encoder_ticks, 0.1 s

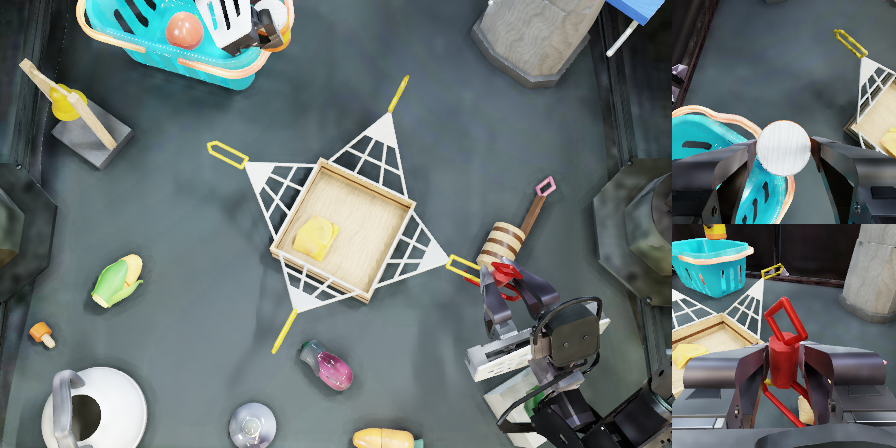R joints 55 17 31 -54 101 147, -88 -202 138, 92 32 -23, 33 -95 -1, 18. L joints 30 2 8 -9 52 18, 205 60 199, 12 -48 -87, -97 -25 0, 42. Camera -242 -14 848, 29 0 -96, 0 -100 0
2674,2236,2401,1432,3202,3722,18,2391,2068,2143,1950,2642,2252,42

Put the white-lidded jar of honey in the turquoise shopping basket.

2674,2236,2401,1432,3202,3722,0,2447,2072,2157,1900,2642,2341,0
